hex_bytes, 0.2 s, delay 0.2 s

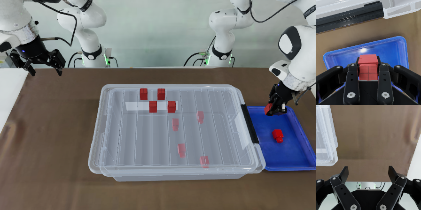R -370 532 519, -1 100 8, -100 -1 -4, 88. L 470 683 485, -3 100 0, 20 0 98, 32. Camera 886, 2 80 59, 100 -3 0

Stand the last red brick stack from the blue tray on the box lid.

80080080080080080000095D80E7917FB7FF7C7FF9
